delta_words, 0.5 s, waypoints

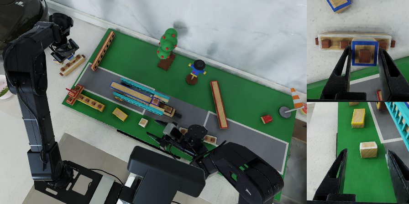R 3 656 89, -83 30 48, 52 9 85, 53. L -393 661 424, -30 92 26, 68 2 73, 31. Camera 740, 0 96 29, 100 0 0

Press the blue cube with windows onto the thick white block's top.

R right 6 down 29 near 1 tipaway 4 ccw 2 tipright 3 open 1 L close 31
